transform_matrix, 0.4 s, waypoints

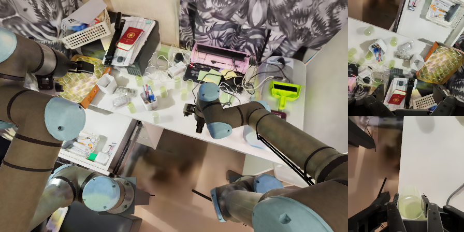R 313 -94 87, 0 0 -100, 96 -28 0, 43. L 380 359 445, 51 -1 -86, 2 100 1, 88. Camera -38 26 937, 44 1 -90, -1 -100 -2
right matrix: 0.275 0.961 -0.002 0.313 0.961 -0.275 -0.001 -0.094 -0.001 -0.002 -1.000 0.087; gripper: 0.043
left matrix: -0.857 0.022 0.514 0.380 0.022 1.000 -0.006 0.359 -0.514 0.006 -0.858 0.445; gripper: 0.088

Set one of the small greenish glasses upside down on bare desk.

right matrix: 0.346 0.938 -0.003 0.391 0.938 -0.346 -0.001 -0.029 -0.002 -0.002 -1.000 0.076; gripper: 0.003
